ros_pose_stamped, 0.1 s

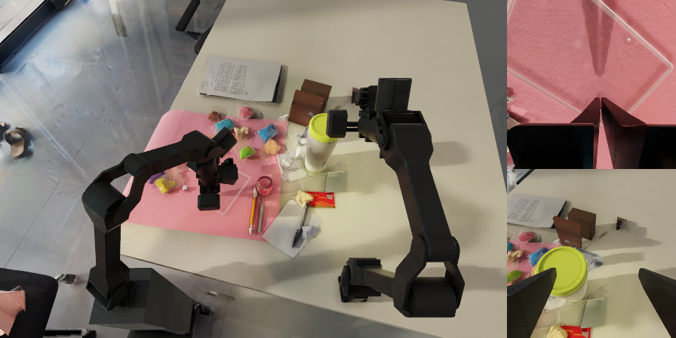R 357 -317 283, 76 -2 -65, -3 -100 1, 86. L 296 77 24, 0 0 -100, -100 -4 0, 0. Camera -125 -46 856, 51 -1 -86, -2 -100 0
right_pose: {position: {x: 0.3571, y: -0.3174, z: 0.2833}, orientation: {x: 0.909, y: -0.010, z: 0.416, w: 0.009}}
right_gripper: {position: 0.0860}
left_pose: {position: {x: 0.2955, y: 0.0771, z: 0.0239}, orientation: {x: 0.722, y: -0.692, z: -0.001, w: 0.000}}
left_gripper: {position: 0.0004}

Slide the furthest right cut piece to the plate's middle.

right_pose: {position: {x: 0.3571, y: -0.3174, z: 0.2834}, orientation: {x: 0.909, y: -0.010, z: 0.416, w: 0.009}}
left_pose: {position: {x: 0.2962, y: 0.0770, z: 0.0260}, orientation: {x: 0.722, y: -0.692, z: 0.001, w: 0.000}}
left_gripper: {position: 0.0000}
